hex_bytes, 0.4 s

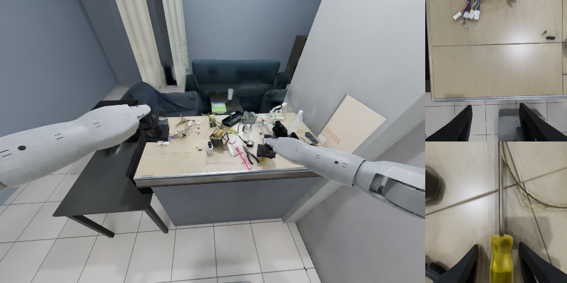R 315 690 586, 10 89 44, 97 1 -25, 42. L -241 475 496, -1 92 39, 100 0 4, 49. Base. Head -3 45. Camera 704, 0 70 71, 100 0 0

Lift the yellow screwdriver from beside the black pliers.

7C27F07D78147F07E9FFF7C2A3F8144F38E47B1721800800800800800
